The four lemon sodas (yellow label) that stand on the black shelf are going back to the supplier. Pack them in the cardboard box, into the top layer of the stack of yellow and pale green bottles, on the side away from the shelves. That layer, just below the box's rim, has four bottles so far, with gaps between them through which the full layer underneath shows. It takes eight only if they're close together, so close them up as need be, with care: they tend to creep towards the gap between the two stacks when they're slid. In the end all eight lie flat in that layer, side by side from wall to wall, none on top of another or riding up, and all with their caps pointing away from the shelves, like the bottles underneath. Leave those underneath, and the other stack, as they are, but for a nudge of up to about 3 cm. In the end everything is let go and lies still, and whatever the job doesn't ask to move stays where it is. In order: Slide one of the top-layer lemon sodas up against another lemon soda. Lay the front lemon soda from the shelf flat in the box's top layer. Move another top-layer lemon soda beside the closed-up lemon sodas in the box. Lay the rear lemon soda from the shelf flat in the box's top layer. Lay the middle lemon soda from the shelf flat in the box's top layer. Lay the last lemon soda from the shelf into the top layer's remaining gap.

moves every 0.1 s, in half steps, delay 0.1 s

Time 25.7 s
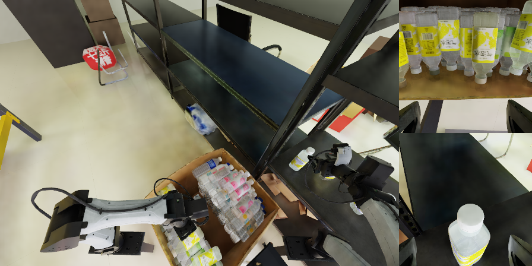C551 R629645336487543589599498515082 L485684273503600501558499418072

R528542543508516503500 L541584484502494488500
R524566538499518509500 L522618470500494496500
R516572530496516510500 L503648454498496505500
R513566527497514510500 L492658447496496510500
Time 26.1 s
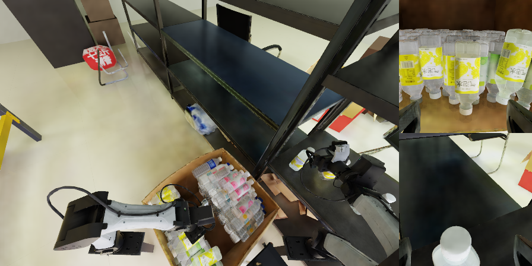C551 R631649344491535593599496512086 L497699270515599503558494419072

R511562522499512509500 L478650455497498514500
R509562518499510509500 L465640467497498519500
R507564512499510509500 L457616483499498518500
R508562510499508507500 L456600492500500515500
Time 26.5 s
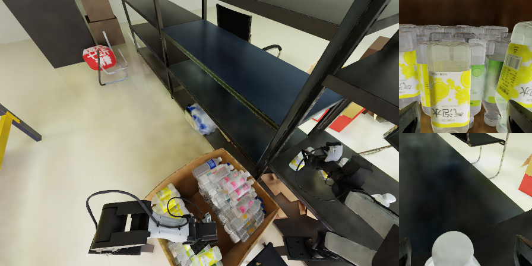C551 R631654348490528595599496511086 L498722264510599502558495418072

R506564504499508507500 L455582496499500513500
R507562501499508509500 L456572498499500513500
R506562498499508509500 L458556497498500512500
R505562496499506509500 L460546497498500512500
